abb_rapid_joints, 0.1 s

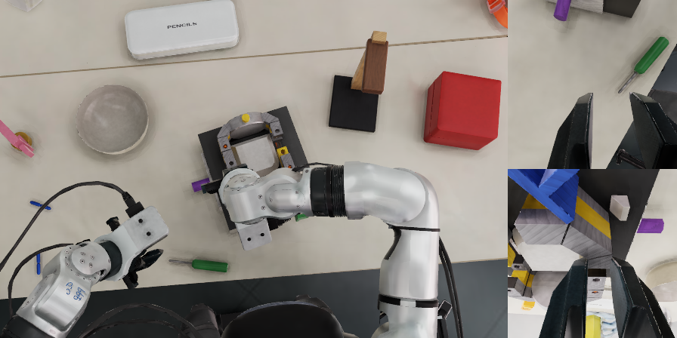R joints -109 -33 89 -5 -18 -10 68, 285 27 101, 39 8 -92, -19 98 0, 15. L joints -93 113 -84 -42 -71 42 -30, 198 164 115, 23 -44 -87, -89 -46 0, 28. Camera 93 22 938, 24 -3 -97, -12 -99 0
T_ROB_R: MoveAbsJ [-109.0,-32.8,89.5,-5.4,-18.4,-10.3,68.0], vmax, fine, tool0;
T_ROB_R: g_MoveTo 15.5;
T_ROB_L: MoveAbsJ [-93.2,112.7,-84.1,-42.5,-70.6,41.9,-30.0], vmax, fine, tool0;
T_ROB_L: g_MoveTo 27.6;

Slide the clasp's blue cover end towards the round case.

T_ROB_R: MoveAbsJ [-108.9,-32.2,89.7,-3.6,-19.2,-11.4,66.8], vmax, fine, tool0;
T_ROB_R: g_MoveTo 0.0;
T_ROB_L: g_MoveTo 28.3;
